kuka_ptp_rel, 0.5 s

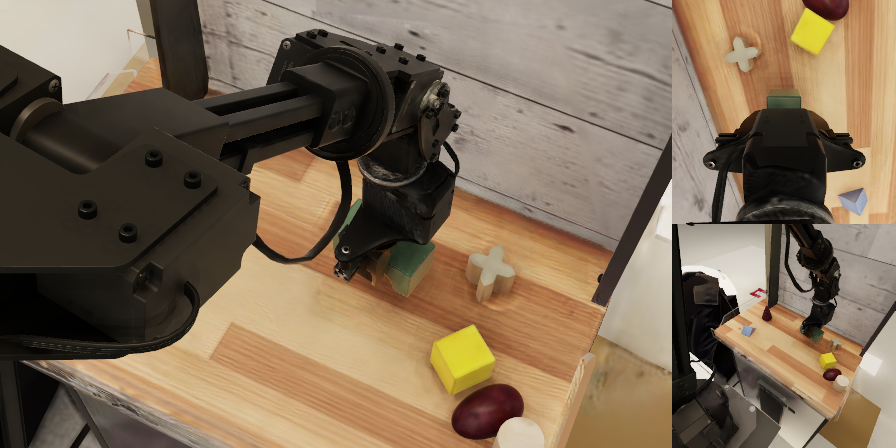R joints -6 16 23 2 50 93, 316 -30 52, 1 0 -100, -98 18 -1, 32. Camera 11 -144 601, 47 23 -85, 44 -90 0

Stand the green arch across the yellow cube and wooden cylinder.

PTP_REL {A1 -10.33, A2 -4.50, A3 3.11, A4 0.66, A5 1.42, A6 2.88}
GRIP(0.0)
